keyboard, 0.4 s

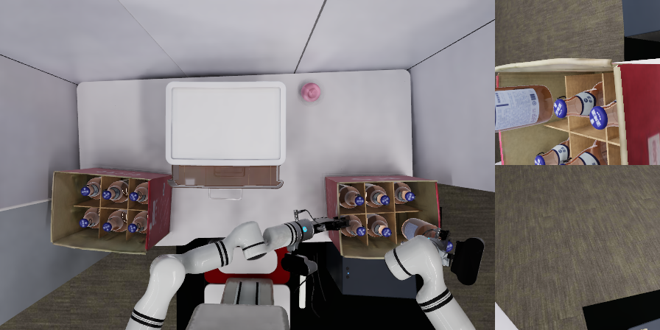R 468 993 -226, 59 80 -11, -19 1 -98, 28. L 231 1140 -190, 76 64 7, -64 77 -4, 18. Camera 1400, -3 100 -2, 100 3 0

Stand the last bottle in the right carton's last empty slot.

R> f20 x28 L> x18
